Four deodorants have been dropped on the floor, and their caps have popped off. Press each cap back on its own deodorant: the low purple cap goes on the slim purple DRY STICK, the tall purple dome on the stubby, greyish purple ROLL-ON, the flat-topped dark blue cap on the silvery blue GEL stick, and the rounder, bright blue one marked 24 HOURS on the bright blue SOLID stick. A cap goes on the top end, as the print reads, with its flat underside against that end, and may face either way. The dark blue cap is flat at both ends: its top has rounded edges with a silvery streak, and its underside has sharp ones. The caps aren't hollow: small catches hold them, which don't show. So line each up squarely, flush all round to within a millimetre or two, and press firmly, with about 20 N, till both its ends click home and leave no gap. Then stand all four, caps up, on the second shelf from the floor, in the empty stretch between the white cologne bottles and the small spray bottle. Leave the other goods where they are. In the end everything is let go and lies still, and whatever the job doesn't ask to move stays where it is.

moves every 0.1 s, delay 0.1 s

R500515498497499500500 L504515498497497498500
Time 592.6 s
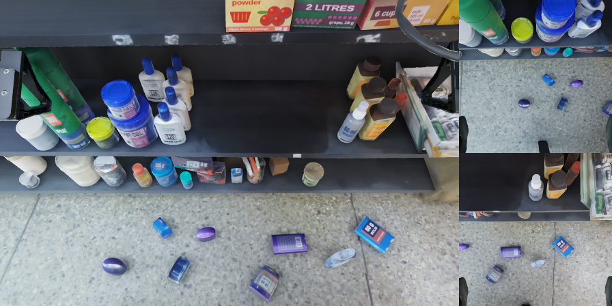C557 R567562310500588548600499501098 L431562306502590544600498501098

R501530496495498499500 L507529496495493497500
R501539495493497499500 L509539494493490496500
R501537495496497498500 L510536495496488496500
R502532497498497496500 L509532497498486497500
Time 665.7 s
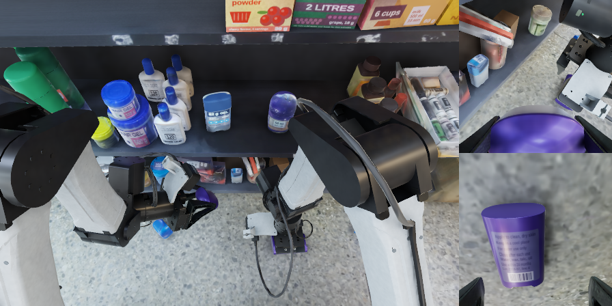C557 R538687306518598506495495600074 L485649316582546535550473418051

R507501485494499497500 L509465503520513491490
R505501488495500498500 L508466504520512491490
R503500492497500499500 L507471504516510493490
R502500495 L507473503515510494490
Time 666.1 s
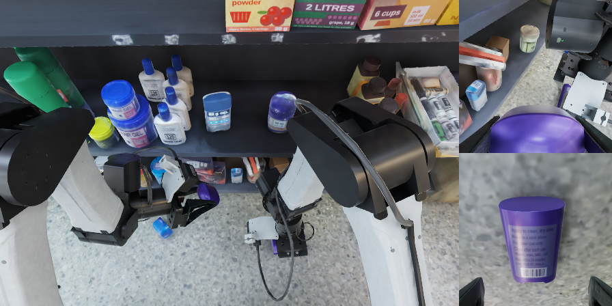C557 R540687303521598502493499600074 L487644317587537533542482411051

R501500497 L506474502515510494490
L506473502515510494490
L506473502516510493490
L506475502514509494490
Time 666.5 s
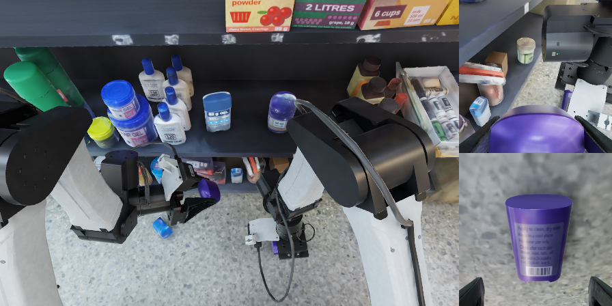C557 R540687302521598501493501600074 L487640317590532531536490407051

L505479501511507495490
L504483500508506496490
L503485499506505496490
R499500502 L503486499505504496490
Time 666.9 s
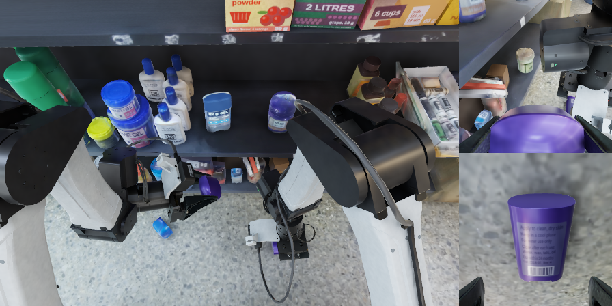C557 R540687302521598501493501600074 L488638318591528530533496406051

R499500502 L503487499504504497490
R499500502 L503489499503503497490
R499500502 L502492500502502498490
L501493501
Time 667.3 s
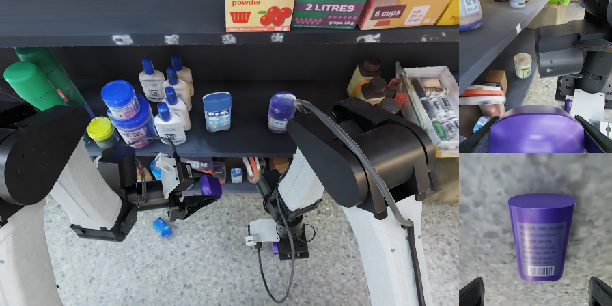C557 R540687302521598501493501600074 L488636317593525529530498405051

R499500502 L501495502
L500496502
L500498502
hold
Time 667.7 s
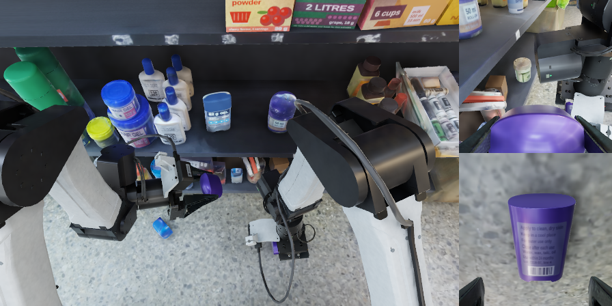C557 R540687302521598501493501600074 L489635318593523528529500404051

hold
hold
R501515503
R503529504
R503531505
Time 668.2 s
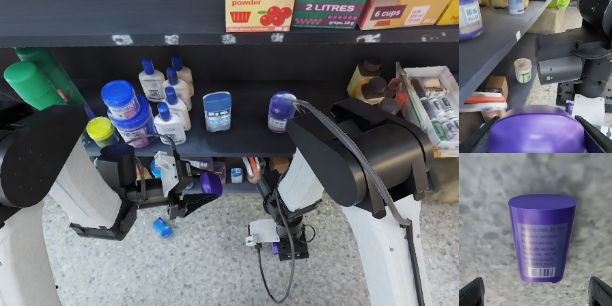C557 R541689301522598500493502600074 L489634318593523528529499404051

R502529508
R501525513504500502500
R499518515505501502500
R500511508503501502500
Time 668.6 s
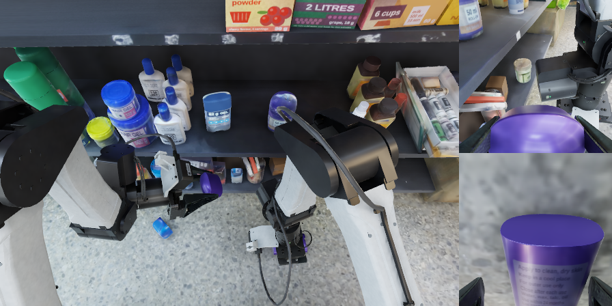C557 R542698301522597499492503600074 L489634318593523528529499404051

R500503507503500501500
R499501508503500501500
R500501507
R500501506
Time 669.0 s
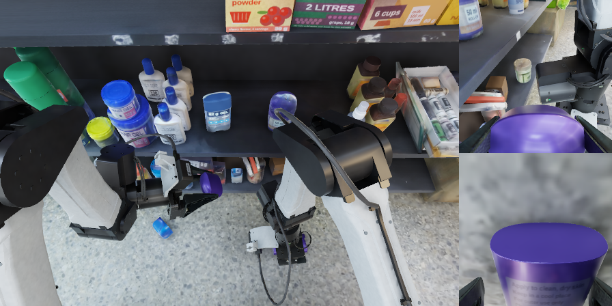C557 R542700301522598500492502600074 L489634318593523528529499404051

R500501505
R500501504
R500501503501500501460 L505493488500505500490
R500501501500500500460 L511486475500511501490
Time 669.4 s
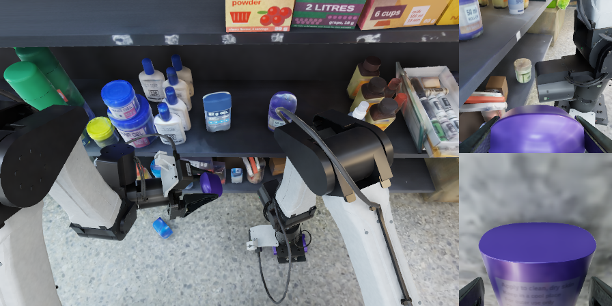C557 R541700303521598502492500600065 L489634318593523528529499404051

R500501499500500500460 L512486472499512501490
R500500499500500500460 L515487461497516500490
R500500499500500500460 L517493451494518500490
R501486498500501501460 L518495447492519501490
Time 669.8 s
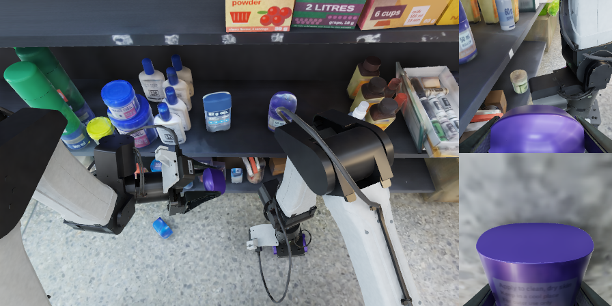C557 R541700303521598502492500600051 L491627315595523522521506402051

R502472497500501502490 L519493447493519501490
R505463493500502507490 L519496452493518501490
R505456494501503512490 L518500454492516501490
R505460493501503518490 L518504459492515502490
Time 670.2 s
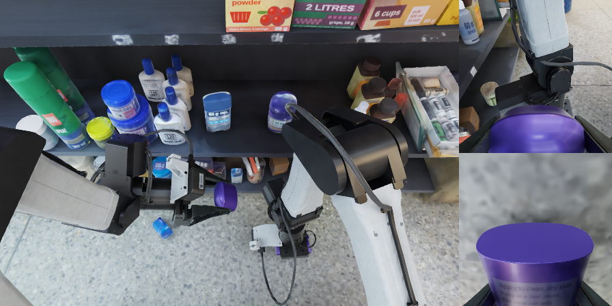C557 R543695301519598501494500600051 L498622305597524507506506400051

R504465490501503523490 L519504464493513502490
R502469489502503526490 L521507470494511502490
R500469491504502527490 L523509476496509502490
R497468494506501528490 L524514483497506502490
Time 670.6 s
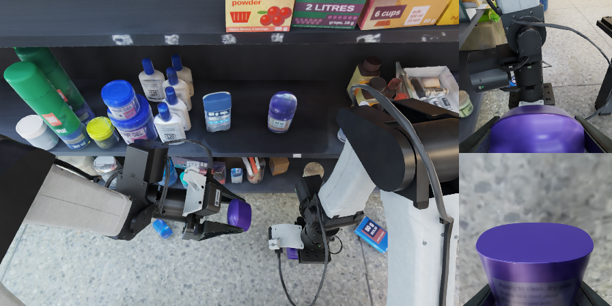C557 R549686295501600498503502600051 L505623297596526494493502400051

R496467496507501528490 L526520489497503502490
R496466495507501529490 L527526494497501501490
R497466493506500529490 L528527498
R496465488505500529490 L529525501500498499490
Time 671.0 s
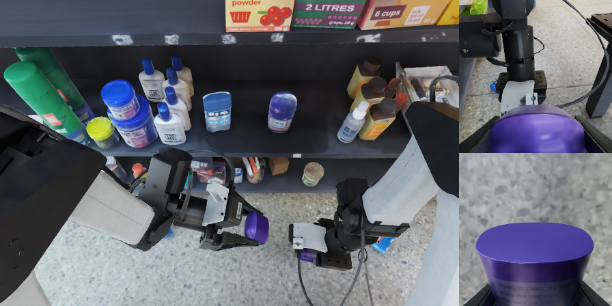C557 R553679293478597502510500600051 L513628293596527488488499401051

R493464483503499529490 L531522504501497497490
R484464482502498525490 L530520504501497496490
R478466485501497520490 L527518503501497497490
R475468488501497516490 L523514503502498497490
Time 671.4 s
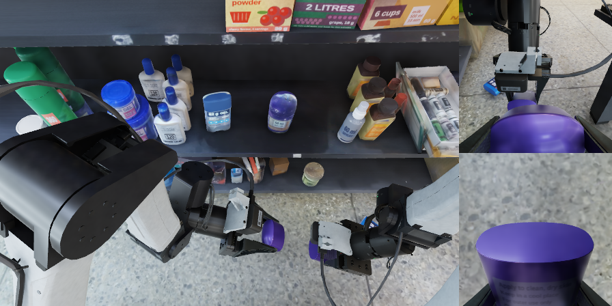C557 R555672291458591507514499599051 L521636292596526488488497401051

R478475490500498513490 L515509502502498498490
R478478491500499510490 L512510500
R479479493499499508490 L510513498
R478479494499499507490 L511515496
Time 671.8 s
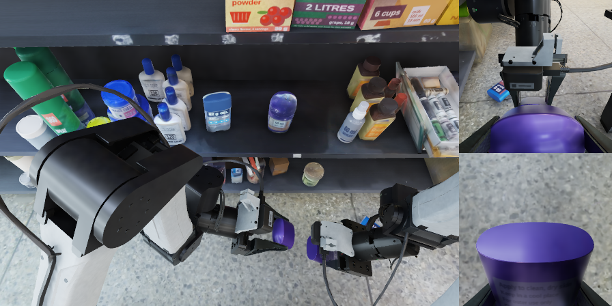C557 R552668290452588507512498599051 L526638294597523490489500401051

R479479496499500507490 L509516495
R481481494498502507490 L508515496
R481482493497502507490 L508515496
R481482493497502507490 L508515496
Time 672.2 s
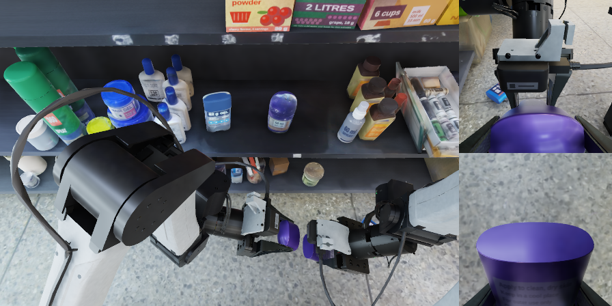C557 R550665290452587508510497599051 L529640294597523490489500401051

R482483494498502507490 L506514495
R485485493498502507490 L504512495
R487487493498502506490 L502511496
R487488493498502506490 L501510496
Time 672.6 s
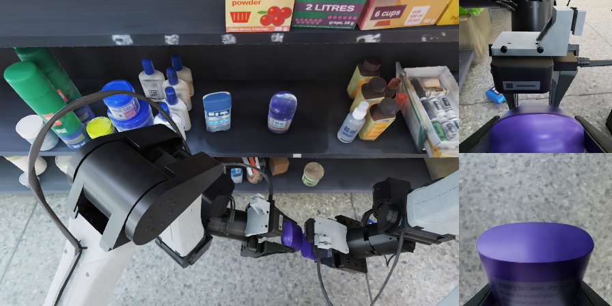C557 R548664291451587508510497599051 L531641294597523490490500401051

R488488493498502506490 L501511496
R488488494498502506490 L501511495
R490490496499501505490 L501509496
R493494497498501504490 L501504498
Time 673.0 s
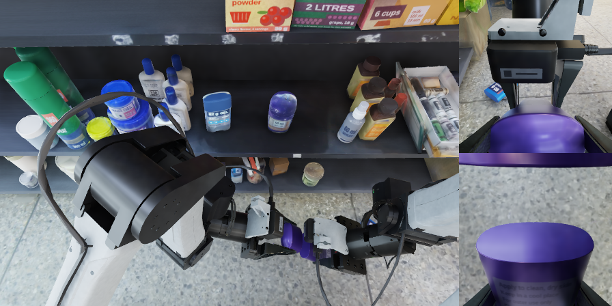C557 R546662290449586508511498599051 L531643293597524490490499401051

R496497497
R498499498
hold
hold
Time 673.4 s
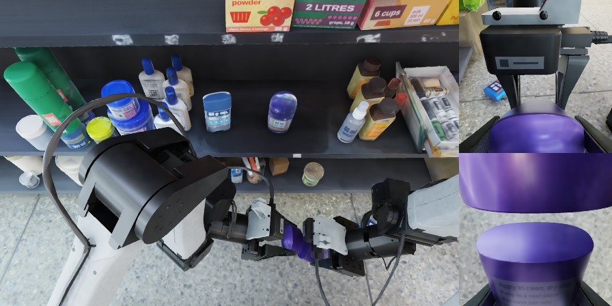C557 R545661289447584506512500599051 L531643293597524490490500400051

hold
R500498501 L500502499
R499497502 L501502499500501501490
R499496502 L502503499
R498497501 L502503498
R498497501 L502504498
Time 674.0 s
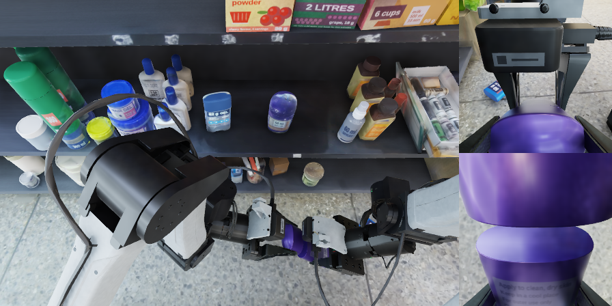C557 R544660289447584507512500599051 L531643293597524490490500401051

R498498501 L501506498
R498498501 L501506498
R498498500 L501505498
R497497501502501501490 L501505498498499502490
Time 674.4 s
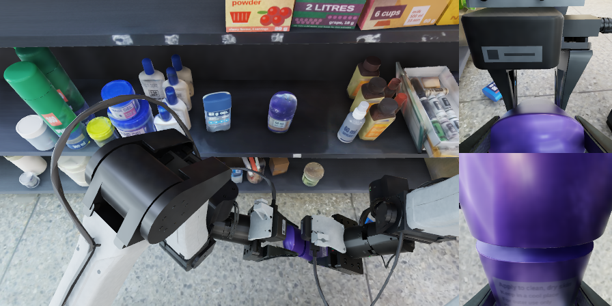C557 R543659289447584506512500599051 L532645293596524490489500401051

R496496501503502502490 L501505498496498502490
R494495502504501504490 L501507497495498503490
R491494503504500506490 L500509497495498503490
R488492503501497508490 L500510496498501504490
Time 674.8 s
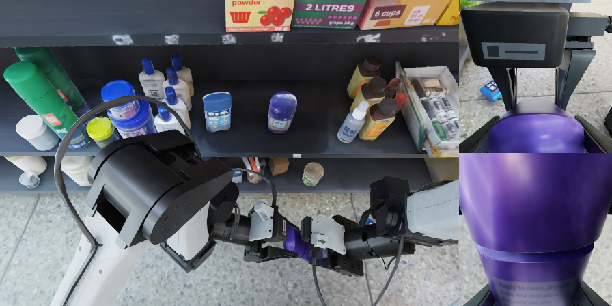C557 R543659289448585508513499599051 L532645292596524489490498401051

R485490504498495511490 L500512495501503504490
R476482505499495517490 L499520492498503507490
R467474505501495523490 L498528489495502511490
R457466505505497530490 L496538482488500515490
